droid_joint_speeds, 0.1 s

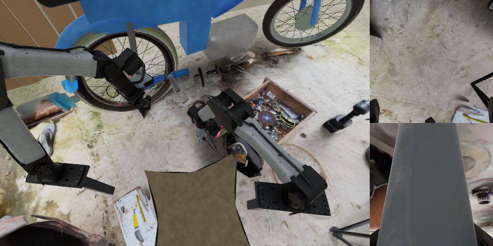R joints 41 178 112 -25 34 -92, 389 -185 151, 36 -43 -83, 73 68 -4, 61. L joints -37 110 74 -40 0 -2, 319 159 467, 18 -13 -97, -58 -82 0, 97. Camera -85 -106 1034, 48 10 -87, 11 -99 -6

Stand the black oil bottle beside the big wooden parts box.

[0.00, 0.01, 0.01, 0.00, 0.00, 0.01, 0.78, 0.00, 0.00, -0.01, 0.01, 0.00, 0.00, 0.01]
